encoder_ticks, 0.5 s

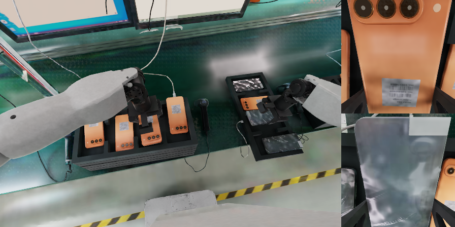R joints -6 -65 30 94 14 -10 70, 447 -438 91, -3 17 -99, 100 6 -2, 75. L joints 61 47 -84 -109 -23 -24 80, 462 102 204, -7 -6 -100, -7 100 -5, 75. Torso joints -205. Base. Head -9 63. Camera 168 49 803, 45 -6 -89, -15 -99 -1
1975,1303,2387,3122,2210,1935,2843,75,2737,2585,1097,804,1784,1775,2960,75,-205,0,0,2048,1950,2766

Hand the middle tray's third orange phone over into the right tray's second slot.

1897,1322,2442,3236,2284,1999,2953,35,2710,2722,1153,825,2056,1743,2842,35,-205,0,0,2047,1950,2766
